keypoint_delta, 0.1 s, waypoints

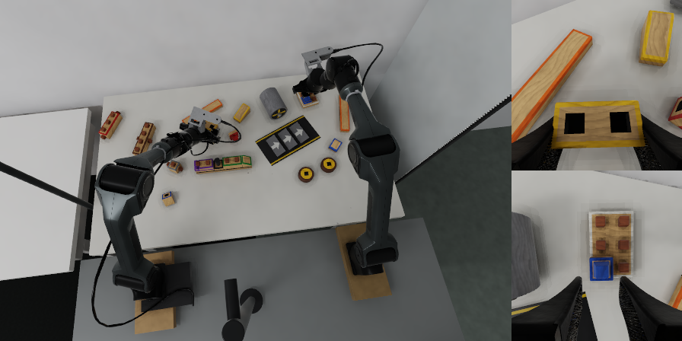R 172 821 616, -8 96 26, 95 -1 30, 39. L -186 886 513, 28 71 64, 91 0 -41, 63. Camera 908, -2 93 37, 100 2 0

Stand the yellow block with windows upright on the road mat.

R481490480502500501494500499 L500470510462500517538500483
